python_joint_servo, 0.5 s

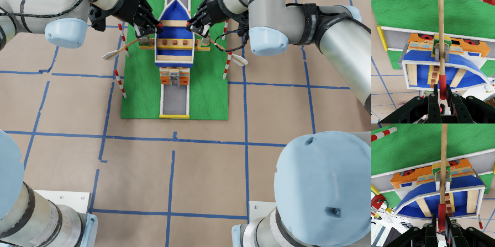R joints 96 -80 103 -133 -57 -249, 577 -40 263, 24 56 -79, -97 21 -14, 18. L joints -94 -97 -105 -50 56 254, 564 57 261, 21 -56 -80, 98 16 14, 18. Camera -4 -44 900, 39 1 -92, 5 -100 1
right.servo_j([1.669, -1.402, 1.800, -2.322, -1.000, -4.354])
right.gripper.move(0.018)
left.servo_j([-1.638, -1.700, -1.829, -0.869, 0.982, 4.430])
left.gripper.move(0.018)

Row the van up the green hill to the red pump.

right.servo_j([1.676, -1.393, 1.811, -2.416, -1.029, -4.224])
left.servo_j([-1.632, -1.725, -1.783, -0.937, 0.971, 4.515])
